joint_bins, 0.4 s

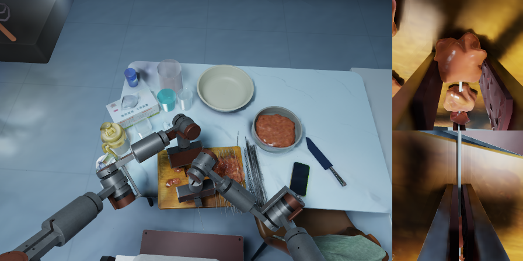R joints 146 -101 -143 -72 41 113 -137, 362 -12 40, 0 0 -100, -31 95 0, 2. L joints -140 -110 148 -39 -54 93 -69, 477 26 41, -37 -12 -92, 32 -95 0, 24. Camera 42 -32 1258, 47 3 -88, 6 -100 0

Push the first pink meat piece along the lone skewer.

129 127 128 131 128 127 127 0 128 128 128 128 128 128 128 60
